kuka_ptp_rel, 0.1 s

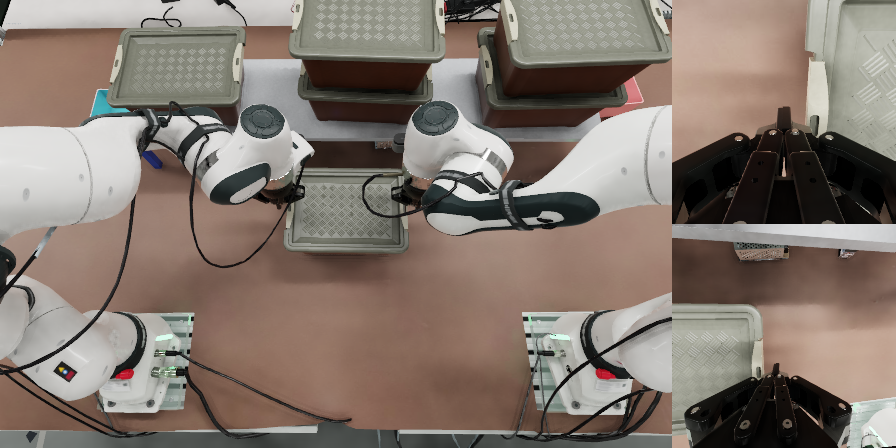R joints 28 6 25 -134 -8 135 60, 305 -141 144, -2 -9 -100, -3 -100 9, 0. L joints -35 2 -13 -141 5 139 -51, 315 189 144, -1 8 -100, -2 -100 -8, 1. Camera -43 32 1036, 32 2 -95, 0 -100 -3

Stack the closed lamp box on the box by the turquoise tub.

R: PTP_REL {A1 0.95, A2 -0.98, A3 0.86, A4 -1.32, A5 -7.66, A6 0.98, A7 -2.68}
R: GRIP(0.5)
L: PTP_REL {A1 -0.34, A2 -1.54, A3 1.32, A4 -2.29, A5 -6.08, A6 3.43, A7 6.01}
L: GRIP(0.0)
